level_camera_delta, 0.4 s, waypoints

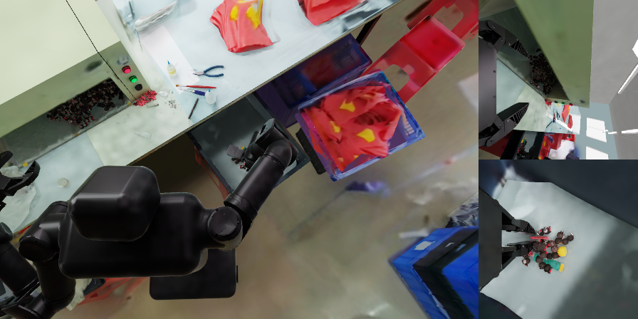R 68 1400 302, 0 100 0, 40 0 92, 16. L -717 921 242, 32 29 90, 94 1 -34, 94. Camera 1117, 0 97 24, 100 0 0

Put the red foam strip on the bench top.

R498501501499500501484
